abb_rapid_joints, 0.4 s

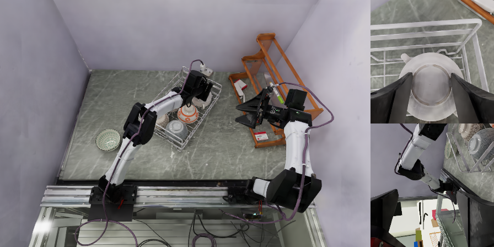R joints -18 69 64 -48 -77 28, 251 -209 317, 43 89 -18, 7 -23 -97, 90. L joints -38 139 116 -6 -1 1, 524 -106 118, 70 -54 -47, -61 -79 0, 59. Camera -189 29 957, 52 -4 -86, 0 -100 4
T_ROB_R: MoveAbsJ [-18.1,69.4,64.5,-47.9,-77.2,28.3], vmax, fine, tool0;
T_ROB_R: g_MoveTo 90.5;
T_ROB_L: MoveAbsJ [-37.9,139.2,116.2,-5.6,-0.7,0.7], vmax, fine, tool0;
T_ROB_L: g_MoveTo 58.9;

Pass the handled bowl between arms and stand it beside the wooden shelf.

T_ROB_R: g_MoveTo 91.4;
T_ROB_L: MoveAbsJ [-37.6,134.9,115.1,-4.4,-0.4,0.9], vmax, fine, tool0;
T_ROB_L: g_MoveTo 17.7;
